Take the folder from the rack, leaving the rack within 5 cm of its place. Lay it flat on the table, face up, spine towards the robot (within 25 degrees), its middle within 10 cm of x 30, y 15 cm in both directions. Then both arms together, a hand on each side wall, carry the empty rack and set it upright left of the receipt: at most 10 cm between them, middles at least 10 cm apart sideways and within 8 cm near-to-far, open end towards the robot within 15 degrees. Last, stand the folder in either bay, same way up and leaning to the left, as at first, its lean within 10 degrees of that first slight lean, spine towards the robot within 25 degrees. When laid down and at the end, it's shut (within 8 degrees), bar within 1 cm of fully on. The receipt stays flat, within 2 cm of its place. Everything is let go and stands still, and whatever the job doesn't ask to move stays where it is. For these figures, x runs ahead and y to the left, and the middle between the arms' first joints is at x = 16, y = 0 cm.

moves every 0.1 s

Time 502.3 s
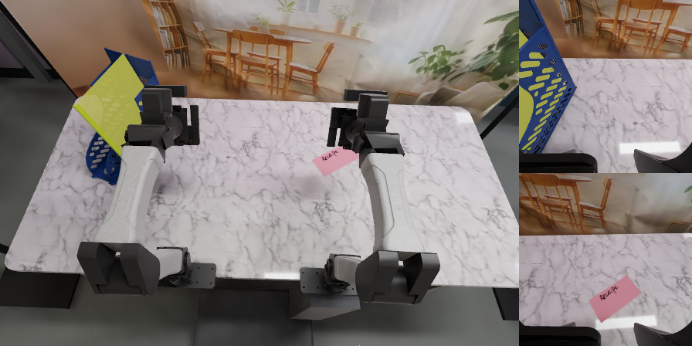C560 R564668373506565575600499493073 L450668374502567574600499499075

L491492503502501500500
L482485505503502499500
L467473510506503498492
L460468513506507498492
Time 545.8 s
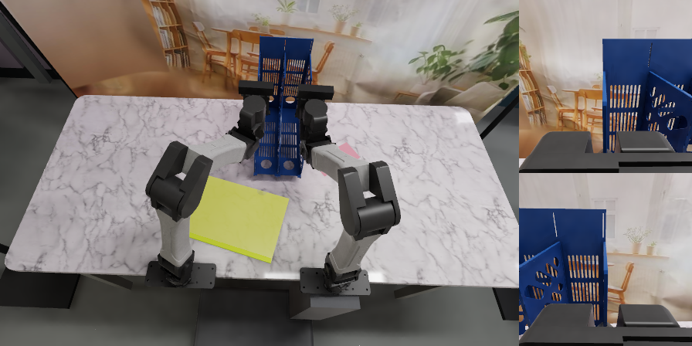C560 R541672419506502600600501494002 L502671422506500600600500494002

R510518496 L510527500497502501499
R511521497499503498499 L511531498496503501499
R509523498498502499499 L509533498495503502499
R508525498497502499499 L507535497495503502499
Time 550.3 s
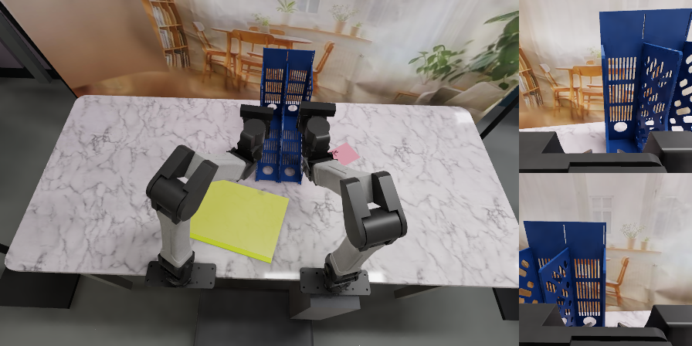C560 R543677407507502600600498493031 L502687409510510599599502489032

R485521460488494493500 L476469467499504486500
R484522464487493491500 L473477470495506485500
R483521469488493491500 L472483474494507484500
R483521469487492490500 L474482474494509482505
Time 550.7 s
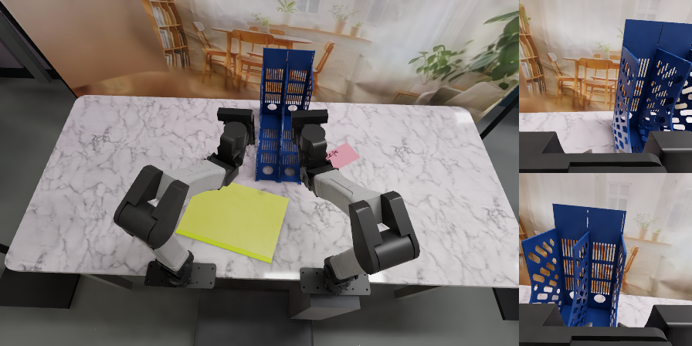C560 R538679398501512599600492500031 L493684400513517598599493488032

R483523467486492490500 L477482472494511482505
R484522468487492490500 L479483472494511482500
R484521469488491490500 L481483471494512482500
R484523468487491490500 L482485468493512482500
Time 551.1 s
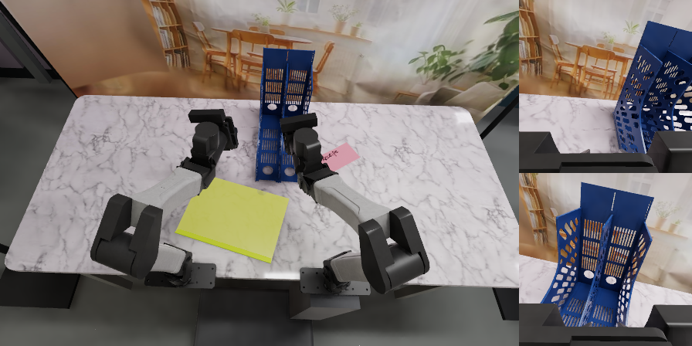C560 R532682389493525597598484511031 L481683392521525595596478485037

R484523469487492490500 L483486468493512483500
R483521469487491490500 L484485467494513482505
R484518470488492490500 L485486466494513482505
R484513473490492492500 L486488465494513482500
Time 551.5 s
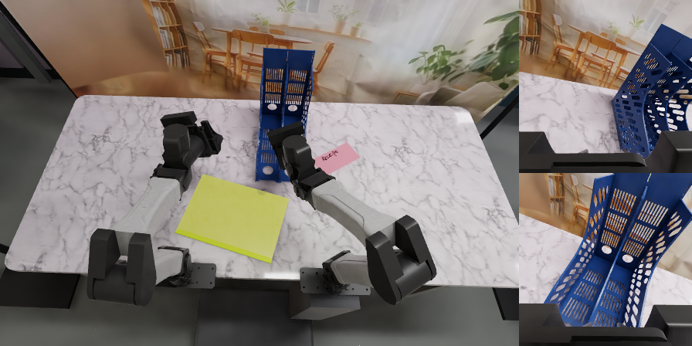C560 R526690377487543589593475526031 L469682382531533589590460483042

R483508474491492492500 L488488463494513482500
R482506474491492492500 L487488462493513482500
R483504477492492493500 L490488464495513484500
R482506475491492492500 L491486465496513483500
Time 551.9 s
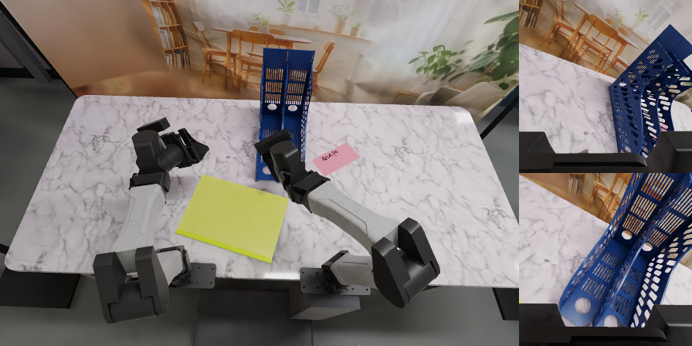C560 R520694368483556581588471538031 L460683372542538583581443485042

R481508471489491491500 L490485463497513482500
R483507476491492493500 L493483470500512486500
R482508476491493493500 L494480473503512488505
R482513471488492491500 L492480472503512488505
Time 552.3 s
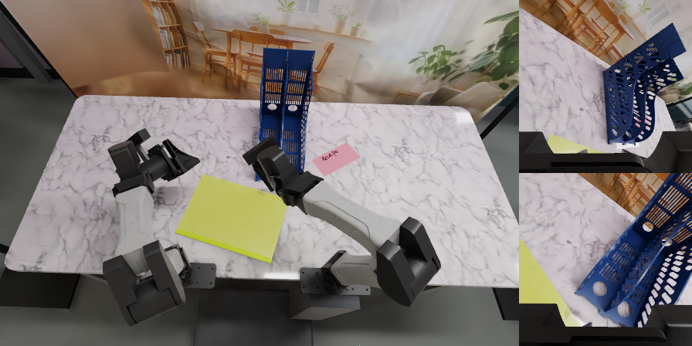C560 R515695358480566573580468551031 L456684361553539575567427491045

R484513476489494493500 L491478481505509491500
R483516475489494493500 L491476486509508493500
R481518470487493491500 L490478485508508493500
R483516473488494493500 L491481489508506495500
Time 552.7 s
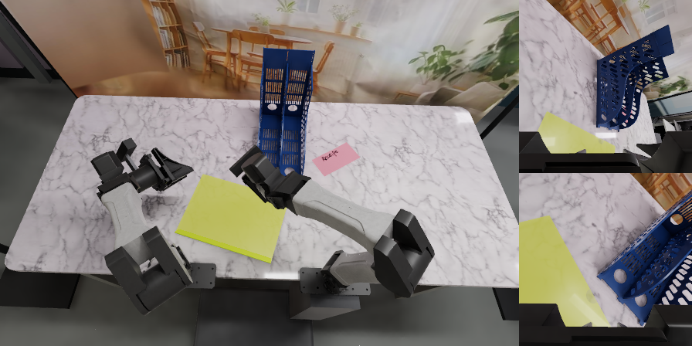C560 R510698349481576562571467562031 L453684353561535571555416494047

R483517472488494493500 L490482494510506498500
R482517468486493492500 L490482494510505499500
R482517472488493493500 L489484497510503501500
R481518469487493493500 L489486499511502502500
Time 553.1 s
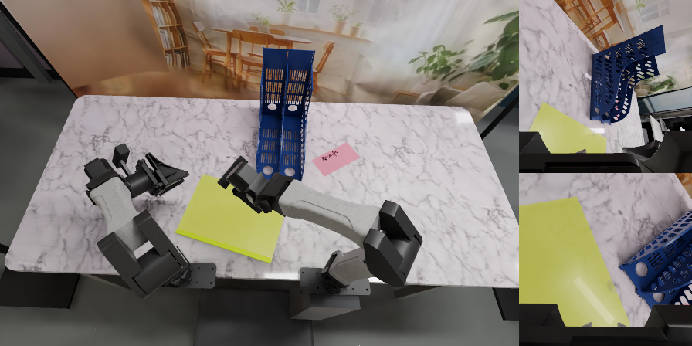C560 R506701341483584552562468571031 L451683350566531568547412494047

R481519464485492491500 L490486498509502501500
R483517468486494493500 L490488499509502501500
R482518467485493493500 L489489501510501503500
R482518463484493491500 L489489501510501504500
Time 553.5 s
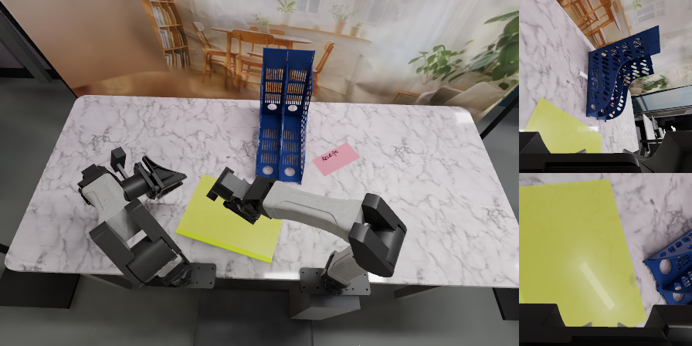C560 R501705332488591540553472580031 L450682347569528567542409494047

R483517467486494493500 L490489502509500504500
R483519464485493492500 L490491503509500504500
R484519461485493491500 L490490502508500503500
R485518465486494492500 L491490502507500502500
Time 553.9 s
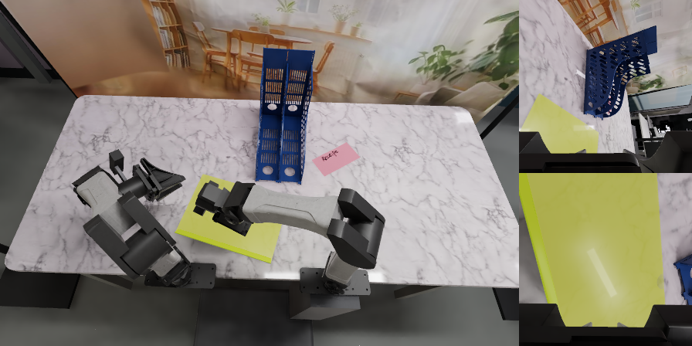C560 R495708323492596528542478588031 L450682346570526566539408494047

R487517466486495492500 L490491504508500504500
R490515469487496492500 L491491504508499505500
R489515471488496493500 L491491504508499504500
R491514473489496493500 L492490504507499503500
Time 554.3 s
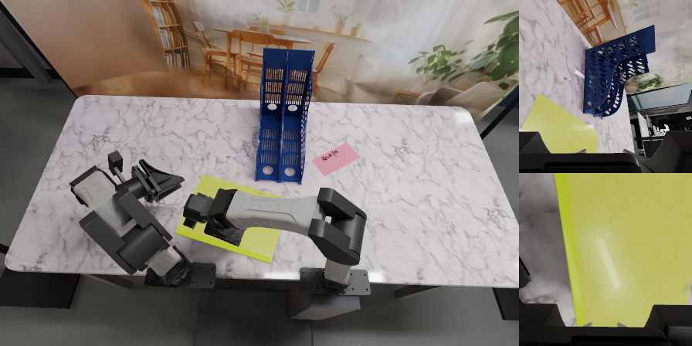C560 R492711315497598518535484592031 L449682345571525566538408493047

R495513478491498494500 L491491505507499504500
R496511480492498495500 L491491506507499504500
R497511482493499495500 L492490505506498504500
R497511483493499494500 L492491505505498503500
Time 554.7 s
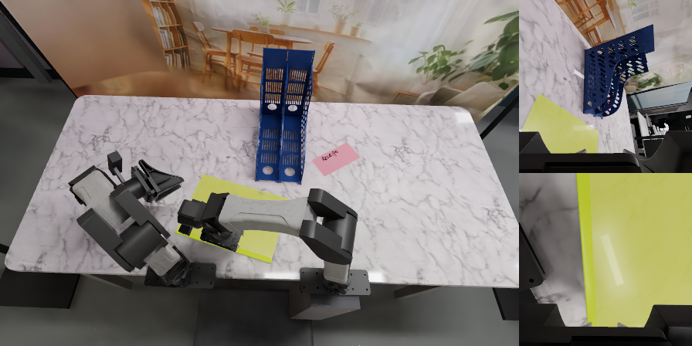C560 R490712312499599514531487594031 L449682345571524566539408492047

R498511483493499494500 L493490505505498503500
R498511483493499494500 L494491504505499502500
R498510483493499494500 L497494502503499501500
R499510486494500495500 L498497501
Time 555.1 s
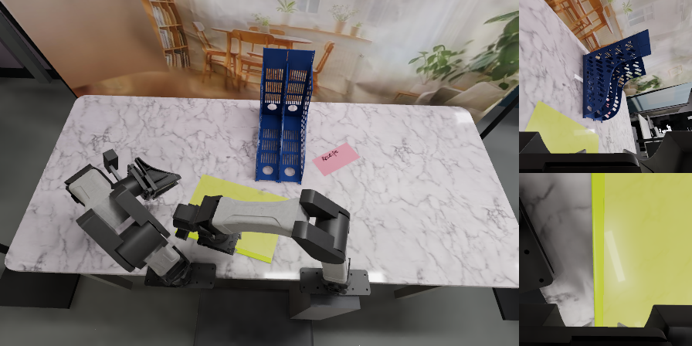C560 R488713309501599510529490595031 L447680346570522568540409489047

R501509489495500496500
R502508491496501496500
R502508492496501496500
R502508492497501496500
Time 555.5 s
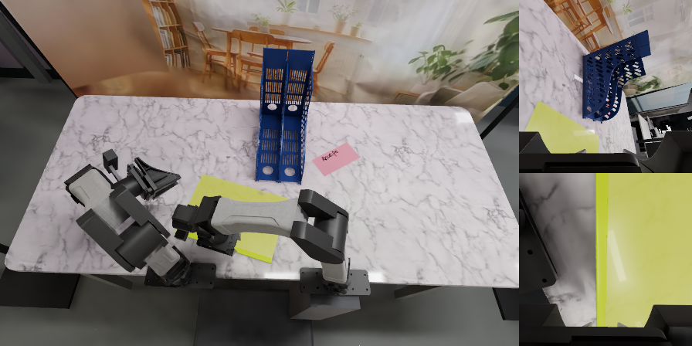C560 R488713308502600509529491595031 L447680346569522568540409489047

R502508492497501496500
R502507493497501497500
R501504495
R500501498
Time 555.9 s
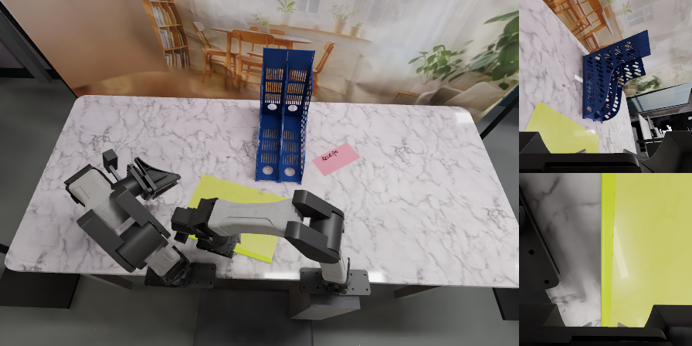C560 R488715307504600506529493595031 L447680346569522568540409489047

hold
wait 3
R500504501
R501509501
R502514501
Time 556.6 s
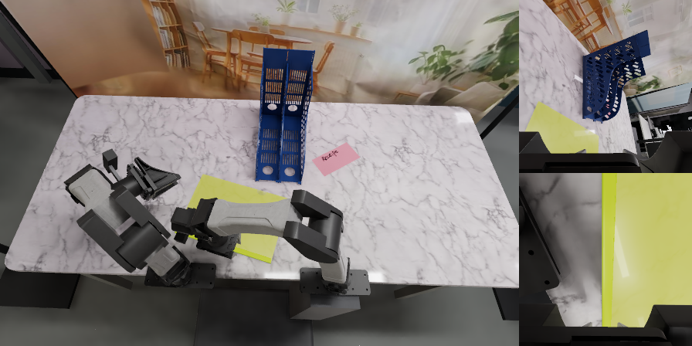C560 R488715307504600506529493595031 L447680346569522568540409489047

R503518501
R507520501
R511516500500500497500
R511514500500500497500
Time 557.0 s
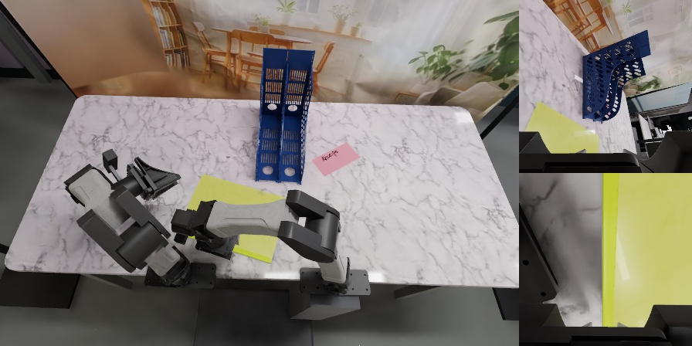C560 R487719307503600506530493595031 L447680346569522568540409489047

R509514500
R509512500
R510513500500500497500
R510514500
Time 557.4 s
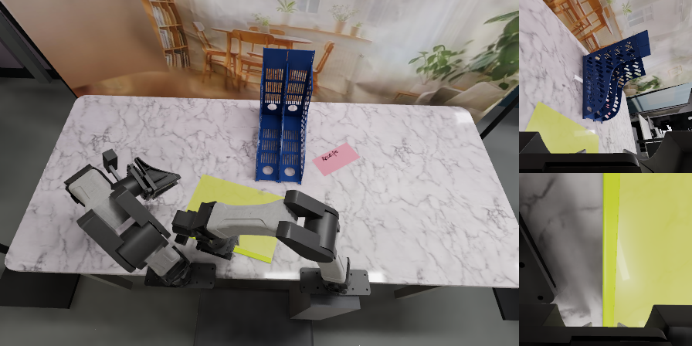C560 R487721307503600506530493595031 L447680346569522568540409489047

R509513500
R510512500500500497500
R509512500
R509510500
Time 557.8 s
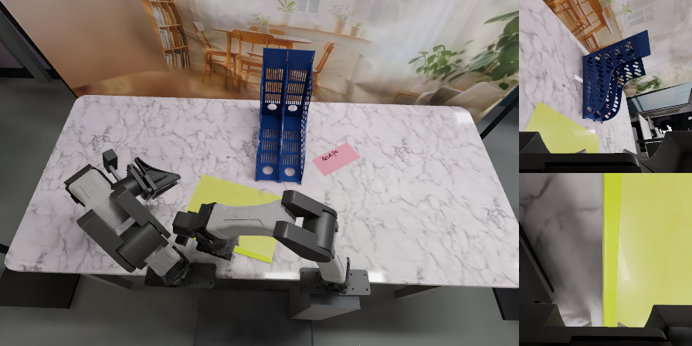C560 R486723307502600506530493595031 L447680346569522568540409489047

R510509500
R510508500
R510508500
R510507500
R509507500
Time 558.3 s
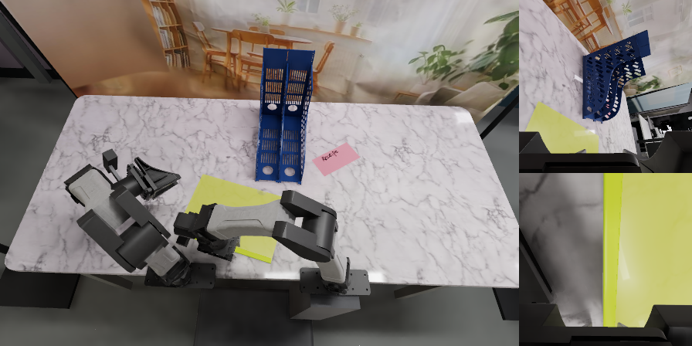C560 R487724307503600506530493595031 L447680346569522568540409489047

R507505501
R506504501
R506504501
R506504500
R506504500
R506504500
R506504500
R506504500
R506504500
R506504500
R506504500
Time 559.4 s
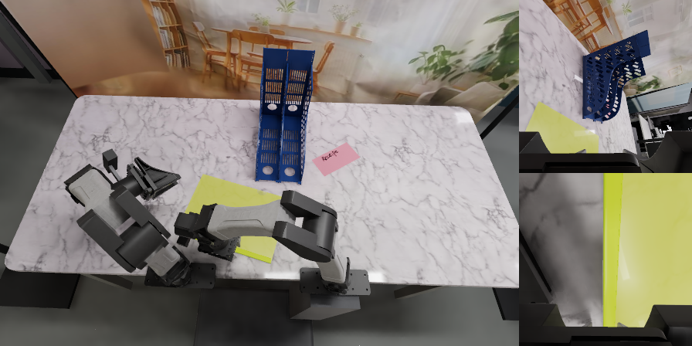C560 R487724307503600506530493595031 L447680346569522568540409489047

R506503500500500498469
R506502500500500498469
R505502496497500499483
R504503496497500499489
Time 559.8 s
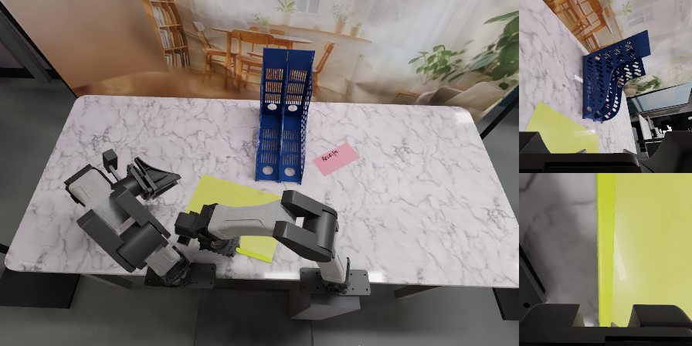C560 R488724308504600509530491595012 L447680346569522568540409489047

R504503496497500498489
R504503495497500499489
R504503496497500499490
R504503496497500499490
R504503495497500499490
R504502495497500499490
R504502495497500499490
R504502495497500499490
R504502495497500499490
R504502495497500499490
R504502495497500499490
R503502495497500499490
R503502495497500499490
R500491496
R498480498
R496471499500500507490
R487465504504500518490
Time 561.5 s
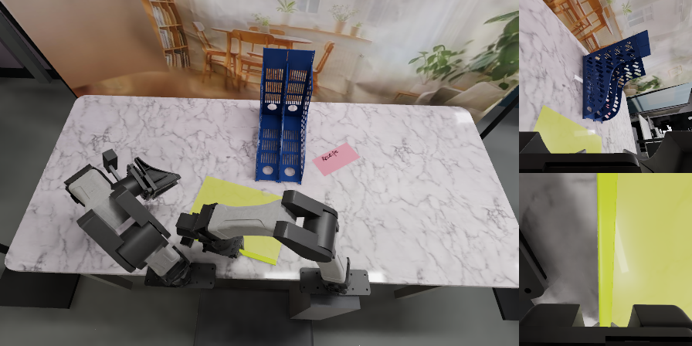C560 R491722306506600506530493595012 L447680346569522568540409489047

R488460506507500525490
R493459506508500527490
R497463506508500525490
R500466506508500524490
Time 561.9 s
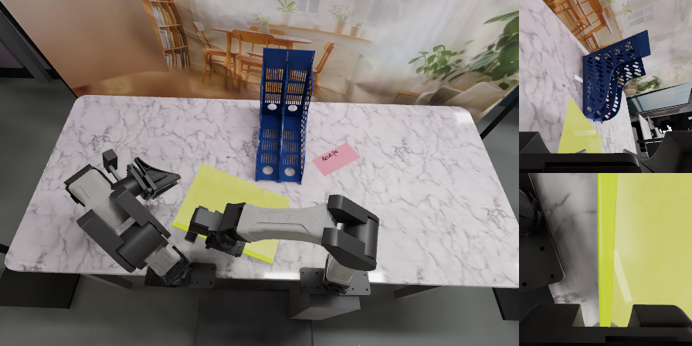C560 R490713306480597512531495595012 L447680346569522569540409489047

R500470507507500520490
R500472508507500517490
R497479508505500512490
R497484507504500508490
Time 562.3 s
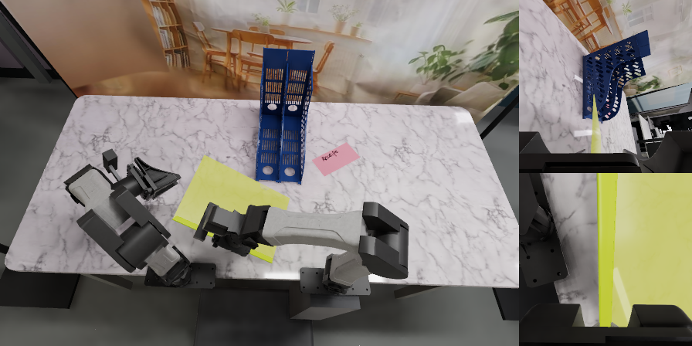C560 R491709307467593516532495595012 L447680346569522569540409489047

R496486506504500505490
R496486506504500505490
R495486506504500505490
R495486506504500505490
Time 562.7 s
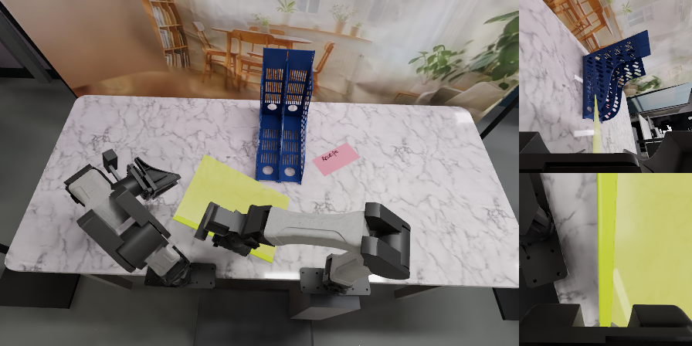C560 R491708307466593516532495595012 L447680346569522569540409489047

R495488505503500504490
R496491504502500503490
R496493504
R496494504
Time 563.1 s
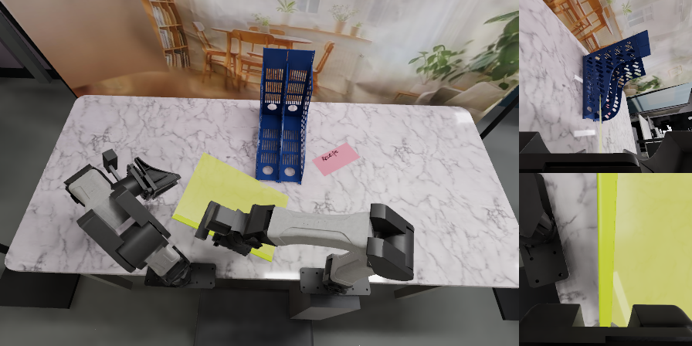C560 R491707307464592517532495595012 L447680346569522569540409489047

R496495503
R496495503
R496495502
R497496502
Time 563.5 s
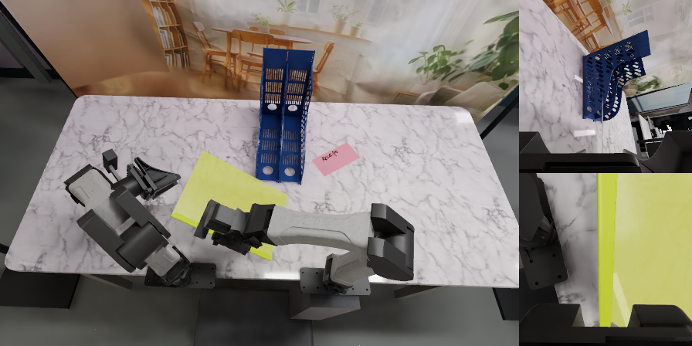C560 R490706308463591518532495595012 L447680346569522569540409489047

R499498501
hold
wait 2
R495497502
R489494505501500499490
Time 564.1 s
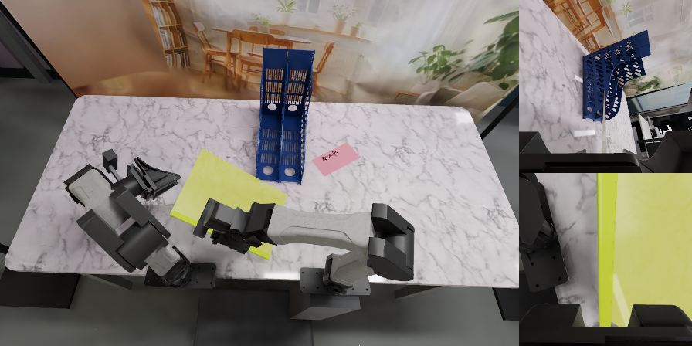C560 R488704308462590519533494594012 L447680346569522569540409489047

R485492507
R486497507501501496490
R491503505500501494490
R494505504500501494490
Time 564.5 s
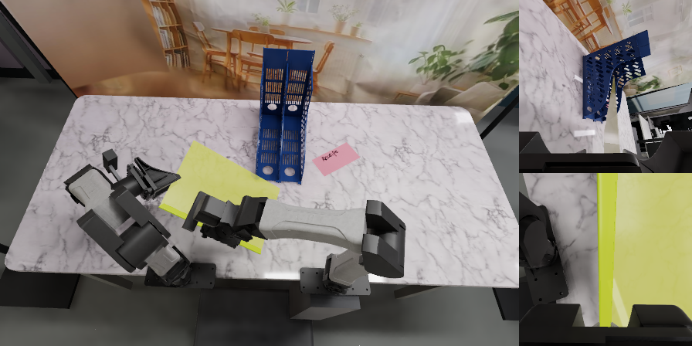C560 R483699311461590521533493594012 L447680346569522569540409489047

R496505503499500495490
R496506502499500495490
R497506502499500495490
R496507502499500495490
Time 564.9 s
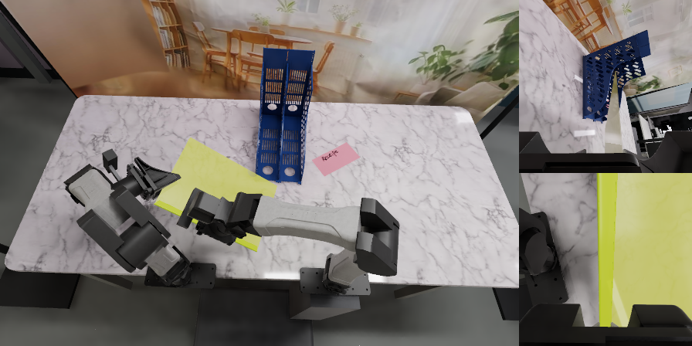C560 R480698312461590521533492594012 L447680346569522569540409489047

R497507502499500495490
R497508502499501495490
R500509501499500495490
R502510500499500495490
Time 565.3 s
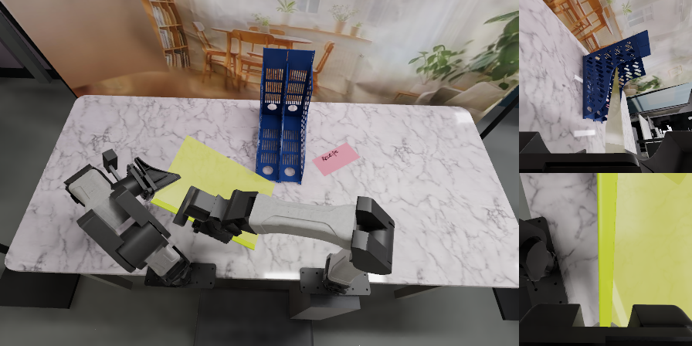C560 R478697313461590521533492594012 L447680346569522568540409489047

R503511499499500495490
R503511499499500495490
R503511499499500495490
R503511499499500495490
R503510499499500496490
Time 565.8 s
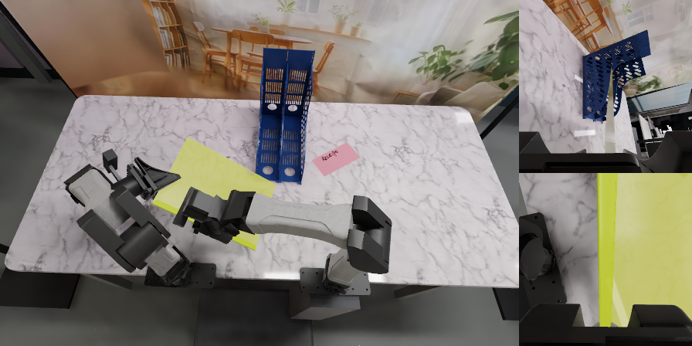C560 R479698313463591521533492594012 L447680346569522568540409489047

R502505499
R501503499
R501502499
R501502499
hold
L500500500500500500460
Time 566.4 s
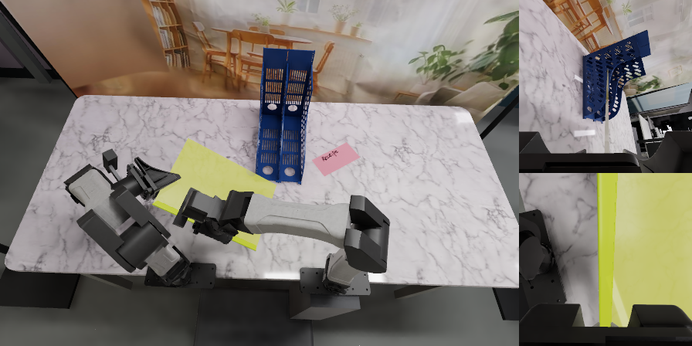C560 R479699313465591521533491594012 L447680346569522568540409489039

L500500500500500500460
L500500500500500500470
L500500500500500500492
hold
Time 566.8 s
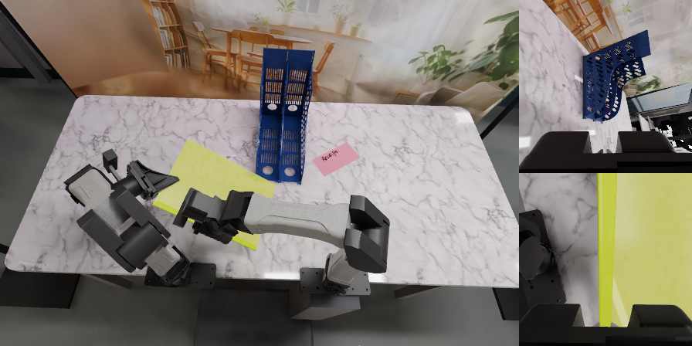C560 R479699313465591521533491594012 L447680346569522568540409489003

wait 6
R501501500500500500515
R501501500500500500515
R501501500500500499514
hold
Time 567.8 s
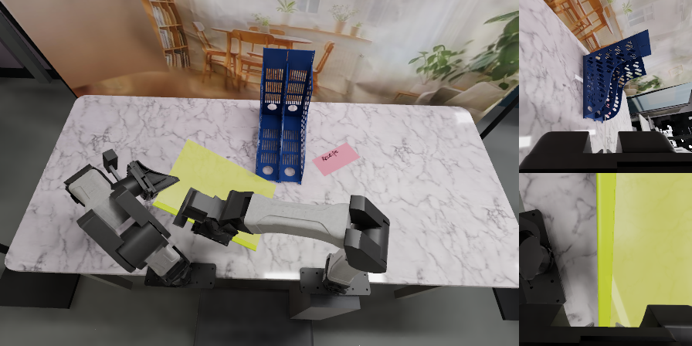C560 R479699313465591521533491594026 L447680346569523568541409489003

hold
hold
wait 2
R504489497
R509478495
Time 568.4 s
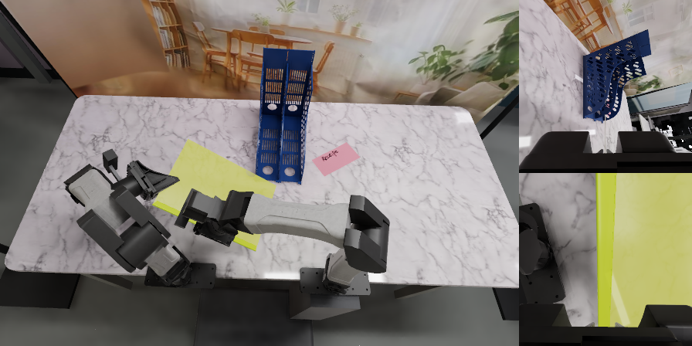C560 R482700312469593520533491594025 L447680346569523568541409489003

R515468498501504503500
R516457502502508508500
R517453504503510511500
R521461508504513511505 L504490500501501503498
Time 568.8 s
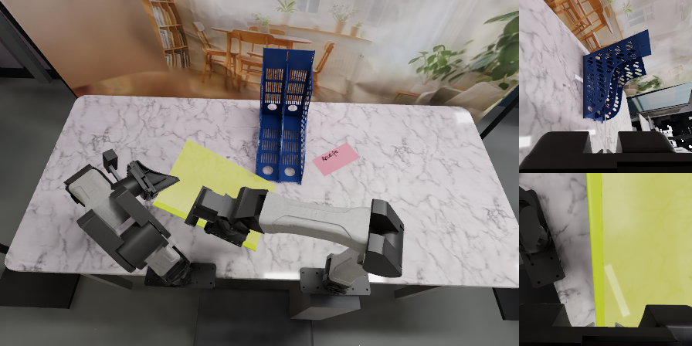C560 R490692311471593522538490592026 L447680346569523568541409489003

R527471514504517510505 L507480500501501506498
R527480513503517508500 L508477500501501506498
R531488511502516505500 L511471500499502507498
R531493509501516504500 L514468500497502507498
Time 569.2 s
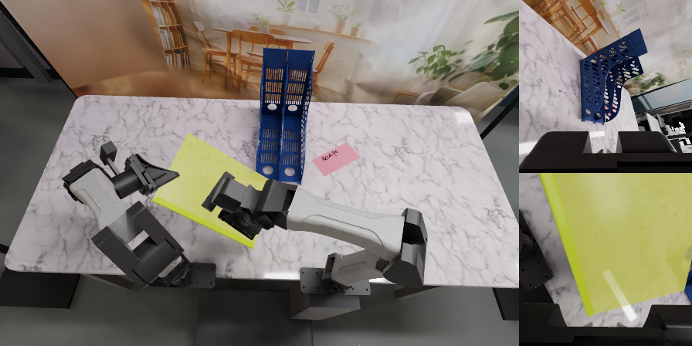C560 R498686315469591529551490586030 L449673346568525569548414484003

R533493510502516504500 L516462500497502509498
R524493508502513504500 L513471500496501506498
R525493508502512504505 L513473500495500505498
R528494508501513504505 L514473501495500506498
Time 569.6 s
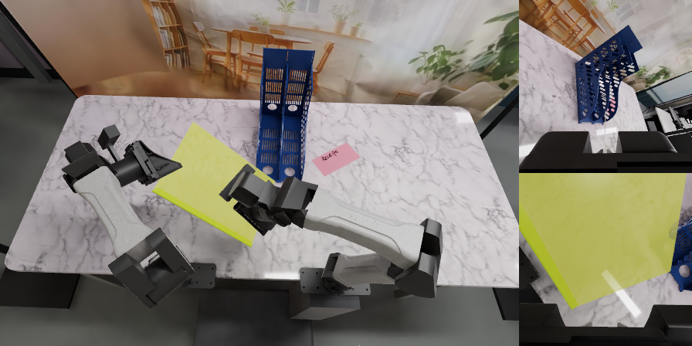C560 R508685318472590535564490576033 L454660346566532568558421480003

R533494509501515504500 L517465501496500509498
R524493506502512504500 L513472501497499507498
R523494506502512504500 L513474502496498507498
R527495507502513503500 L514474503495498507498
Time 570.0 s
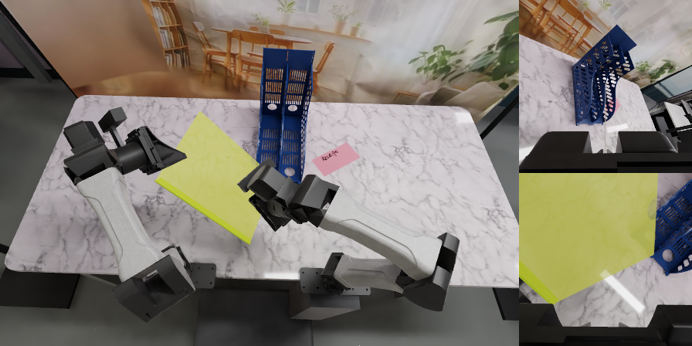C560 R516683320476589540574490567035 L459649347564538567566429477003

R533495509502515503500 L517468504497498510498
R524495507502511504500 L512475503498497508498
R525495507502511504506 L512477505498496508498
R530495507501512503506 L514476507497495509498
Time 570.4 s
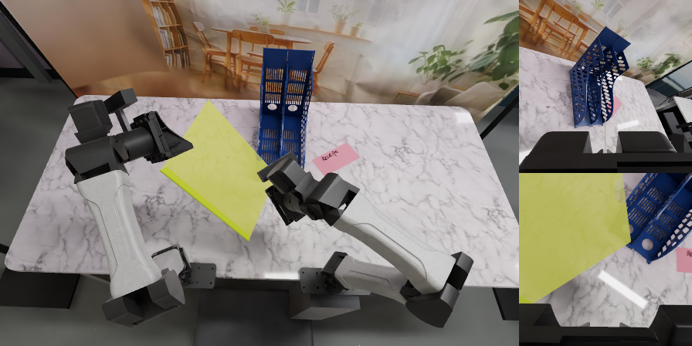C560 R526681324480587545584491554039 L465639347561542567573437473003

R533495507501513503500 L516472509498495511498
R534494507502513504500 L516473513499494512498
R536494508501514504500 L515476516499492513498
R530496505501510504500 L510485516497491511498
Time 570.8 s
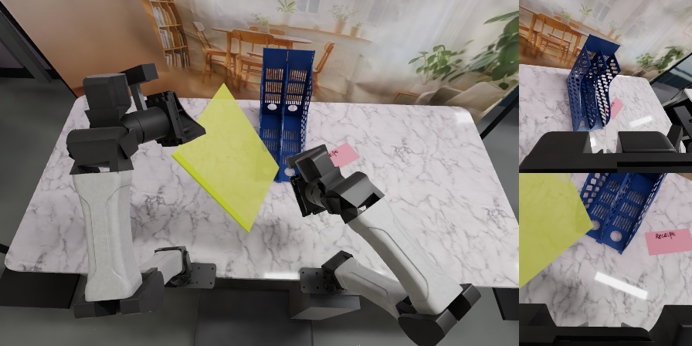C560 R539679328490586551594491534041 L474627348557546568580449468003

R529496505501509504505 L508489518498490511498
R531495506501510505505 L509491519499490511498
R527496505501508504500 L508493518499491510498
R526494505501507504500 L507496518500491509498
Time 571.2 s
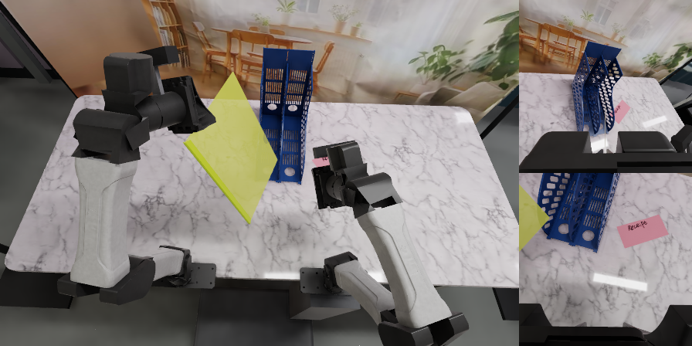C560 R551678331497585552598493517045 L479622352550550571585458470003

R528493507502508505500 L507497519500491510498
R525491507503507505500 L507499516500492508498
R521490509504506505505 L504501516500493507498
R517488511505504504505 L502502514500493506498
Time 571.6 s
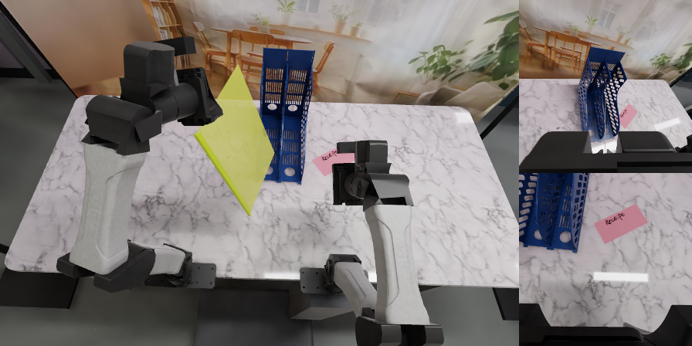C560 R561679331503586551600495503047 L483620355544552573589464472003

R516486512506504504500 L503502512500495505498
R513484513507503503500 L504503510499496505498
R509485512507501502500 L503503508499496504498
R507486511507501502500 L503504507499497503498
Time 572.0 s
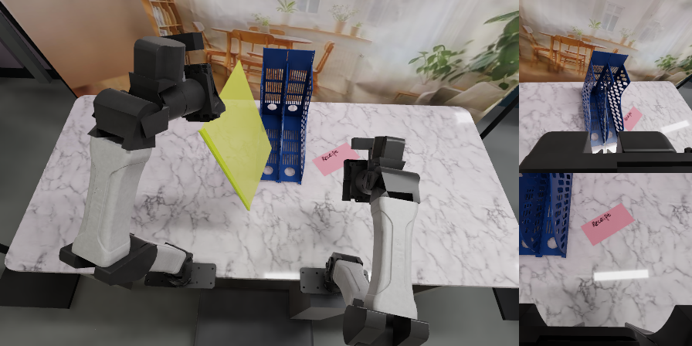C560 R568678333505586550600498494050 L484619357540552575591468474003

R506486510507501502500 L503504506499497503498
R506486511507501502500 L503504506499498502498
R505486511507500501500 L504503506499498502498
R505486510507500501500 L504504506498498502498
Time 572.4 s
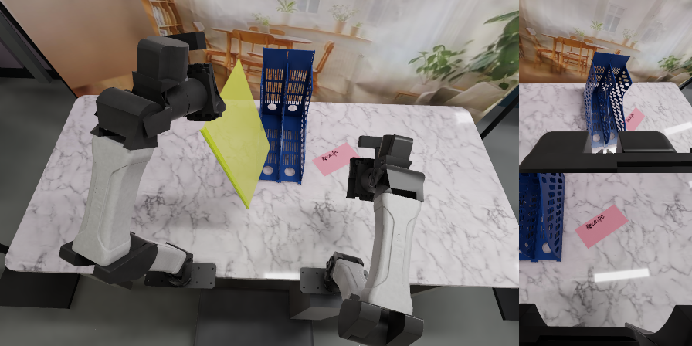C560 R571678334507586550599499489050 L484619358538552576592470475003

R505486510506501501500 L505503507
R504486510506500501500 L503505506
R501487509506499501500 L503505504
R499487508507498500500 L503505503
